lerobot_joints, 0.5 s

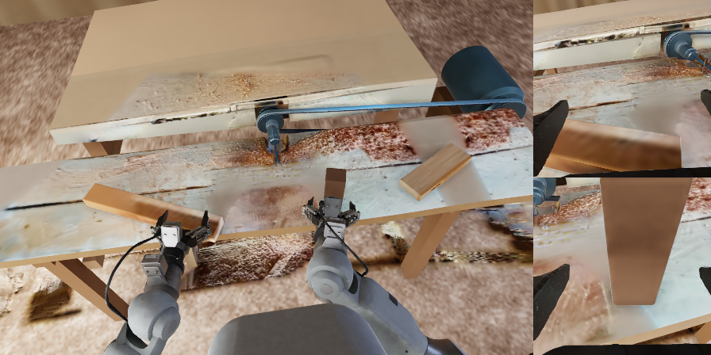R joints -44 67 -4 124 63 -38 82, 554 -178 93, 86 -25 -44, -28 -96 0, 100. L joints 65 -48 -21 -132 -51 32 -28, 541 210 149, 96 -14 -24, -15 -99 1, 100. Camera -2 5 937, 62 -1 -79, -11 -99 -7
{"right_j1.pos": -43.5, "right_j2.pos": 66.8, "right_j3.pos": -4.4, "right_j4.pos": 124.1, "right_j5.pos": 62.9, "right_j6.pos": -38.1, "right_j7.pos": 82.3, "right_grip.pos": 100, "left_j1.pos": 64.8, "left_j2.pos": -48.2, "left_j3.pos": -21.2, "left_j4.pos": -132.0, "left_j5.pos": -50.7, "left_j6.pos": 32.0, "left_j7.pos": -28.1, "left_grip.pos": 100}

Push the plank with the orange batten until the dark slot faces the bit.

{"right_j1.pos": -39.9, "right_j2.pos": 63.4, "right_j3.pos": -6.0, "right_j4.pos": 119.7, "right_j5.pos": 65.1, "right_j6.pos": -34.0, "right_j7.pos": 80.0, "right_grip.pos": 100, "left_j1.pos": 64.8, "left_j2.pos": -48.2, "left_j3.pos": -21.2, "left_j4.pos": -132.0, "left_j5.pos": -50.7, "left_j6.pos": 32.0, "left_j7.pos": -28.1, "left_grip.pos": 100}
